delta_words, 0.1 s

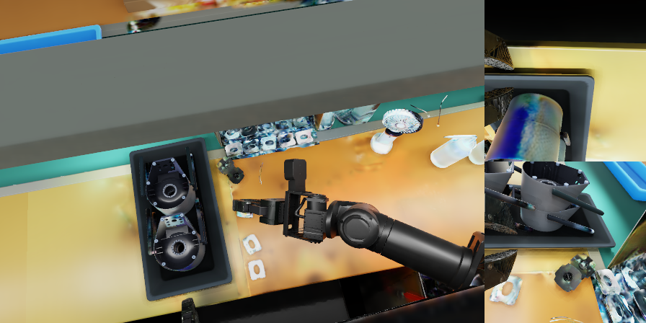R -10 887 187, -66 69 28, 75 64 17, 23. L -131 932 -66, -14 75 65, -18 -66 73, 24. Camera 991, 0 95 33, 100 0 0

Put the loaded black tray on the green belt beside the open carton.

R right 0 tipaway 0 open 1 L left 1 down 2 near 3 tipnear 1 open 1
